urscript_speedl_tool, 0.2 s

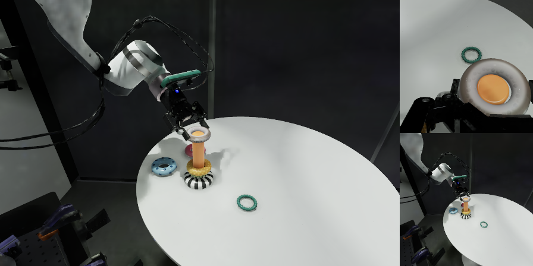R -14 323 566, 55 64 -53, -69 0 -72, 81. Camera 512, -1 49 87, 100 2 0

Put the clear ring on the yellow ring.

speedl(in_tool([-0.108, 0.003, 0.085, 0.00, 0.00, 0.00]), a=5)
rq_move(134)
